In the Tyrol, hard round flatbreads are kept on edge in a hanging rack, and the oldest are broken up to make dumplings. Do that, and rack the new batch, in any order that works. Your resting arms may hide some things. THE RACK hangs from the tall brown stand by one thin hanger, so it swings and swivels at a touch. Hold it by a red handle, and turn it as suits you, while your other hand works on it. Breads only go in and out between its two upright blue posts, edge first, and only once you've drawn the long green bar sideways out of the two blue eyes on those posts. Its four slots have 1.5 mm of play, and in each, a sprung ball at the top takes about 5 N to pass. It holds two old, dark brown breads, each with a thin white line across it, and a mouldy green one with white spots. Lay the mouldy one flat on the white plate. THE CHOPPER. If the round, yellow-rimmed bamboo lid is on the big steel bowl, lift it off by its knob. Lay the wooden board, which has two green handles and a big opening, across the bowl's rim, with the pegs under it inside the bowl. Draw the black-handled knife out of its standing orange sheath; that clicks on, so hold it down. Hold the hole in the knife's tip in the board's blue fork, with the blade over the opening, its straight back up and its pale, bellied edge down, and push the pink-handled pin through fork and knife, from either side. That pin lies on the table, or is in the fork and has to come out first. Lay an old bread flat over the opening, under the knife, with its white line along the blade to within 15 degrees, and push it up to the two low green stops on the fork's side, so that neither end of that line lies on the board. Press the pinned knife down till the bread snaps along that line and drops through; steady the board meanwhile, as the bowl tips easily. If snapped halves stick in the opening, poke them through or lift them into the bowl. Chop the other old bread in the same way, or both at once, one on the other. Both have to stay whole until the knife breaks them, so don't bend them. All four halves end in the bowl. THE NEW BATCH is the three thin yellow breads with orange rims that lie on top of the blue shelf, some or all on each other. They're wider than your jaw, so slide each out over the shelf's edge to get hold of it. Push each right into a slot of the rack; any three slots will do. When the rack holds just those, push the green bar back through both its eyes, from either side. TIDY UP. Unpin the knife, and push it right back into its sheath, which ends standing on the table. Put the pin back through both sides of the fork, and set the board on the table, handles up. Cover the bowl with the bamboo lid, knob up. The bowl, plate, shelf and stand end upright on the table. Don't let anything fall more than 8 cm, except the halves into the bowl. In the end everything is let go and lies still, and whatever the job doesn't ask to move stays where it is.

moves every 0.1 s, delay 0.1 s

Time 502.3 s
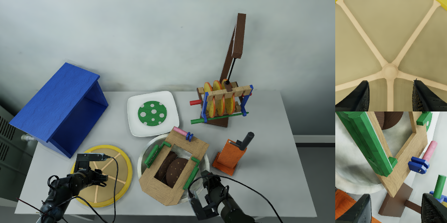C560 R524692295474559576462421548041 L425717309503591542600500493035

R491512497508495487500
R495509499506497491500
R497507500505498493500
R497506501504498494500
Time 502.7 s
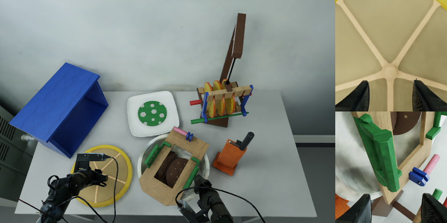C560 R521695294477558578450424542041 L425717309503591542600500493035

R497507502504498493500
R497508502504498493500
R497507502504498493500
R498506502504498495500
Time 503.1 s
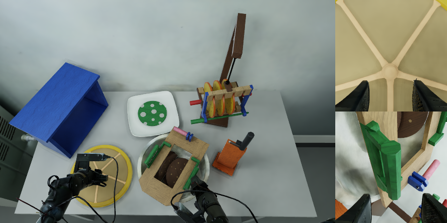C560 R519698295479557579444426538041 L425717309503591542600500493035

R500503501503499497500
R501502501
R503501501
R503501502
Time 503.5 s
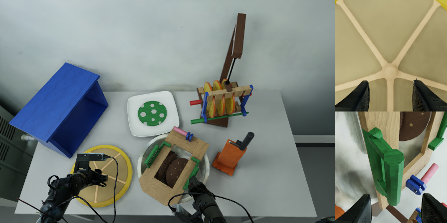C560 R518699295479556580442427536041 L425717309503591542600500493035

R504501502
R504501502
R503501501
hold
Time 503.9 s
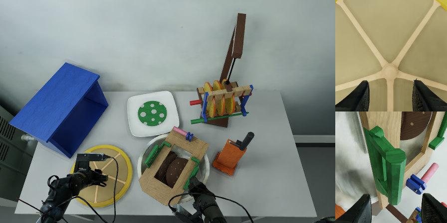C560 R519699295479556580442427535041 L425717309503591542600500493035

hold
hold
hold
R498504506499500499500
R496508511499500498500
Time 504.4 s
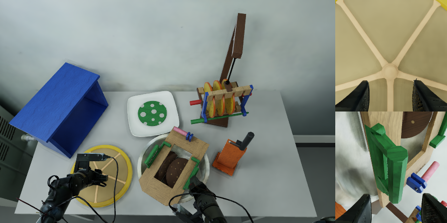C560 R519699295480555581441427535041 L425717309503591542600500493035

R494509512
R492508510
R492506509498499500500
R492505508
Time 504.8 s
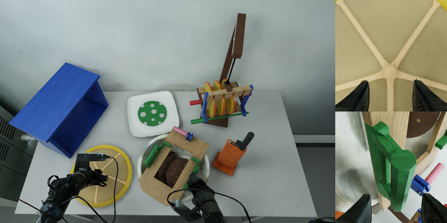C560 R519702299482556581439429536041 L425717309503591542600500493035

R493503506
R492502505
R492501506
R491502507
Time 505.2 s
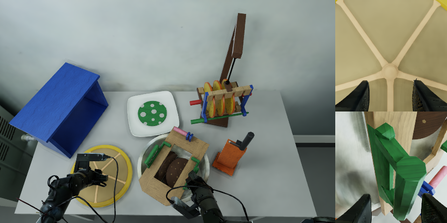C560 R518704302483557580438430536041 L425717309503591542600500493035

R492501505
R493499503
R493498501
R494497500
